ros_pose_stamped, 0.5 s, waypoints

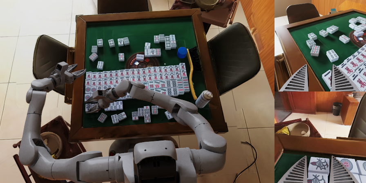R 392 341 34, -8 79 -61, 99 11 0, 57. L 628 379 106, 65 -44 -62, -56 -83 -1, 59. Camera -36 54 1284, 38 -2 -93, -7 -100 -1
right_pose: {position: {x: 0.3922, y: 0.3410, z: 0.0338}, orientation: {x: -0.600, y: -0.668, z: -0.294, w: 0.328}}
right_gripper: {position: 0.0575}
left_pose: {position: {x: 0.6278, y: 0.3791, z: 0.1061}, orientation: {x: 0.859, y: -0.267, z: 0.417, w: 0.127}}
left_gripper: {position: 0.0589}

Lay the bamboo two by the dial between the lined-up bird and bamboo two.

right_pose: {position: {x: 0.4107, y: 0.3196, z: 0.0838}, orientation: {x: -0.633, y: -0.628, z: -0.326, w: 0.313}}
right_gripper: {position: 0.0692}
left_pose: {position: {x: 0.6285, y: 0.3791, z: 0.1071}, orientation: {x: 0.859, y: -0.268, z: 0.417, w: 0.127}}
left_gripper: {position: 0.0594}
